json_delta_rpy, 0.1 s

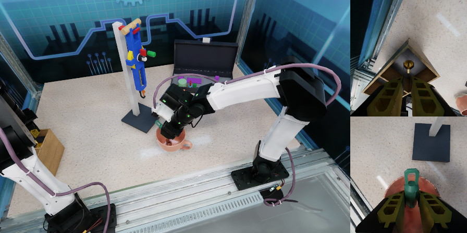R 230 -17 87, 32 39 -86, 78 -63 0, 23. L 283 440 145, 0 0 -100, 55 -84 0, 13. Camera -225 73 694, 64 -17 -75, -26 -96 0

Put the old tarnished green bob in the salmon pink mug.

{"right": {"position": {"x": 0.4, "y": 0.5, "z": -2.6}, "grip": 0.00}, "left": {"position": {"x": 0.1, "y": 0.0, "z": -2.2}}}
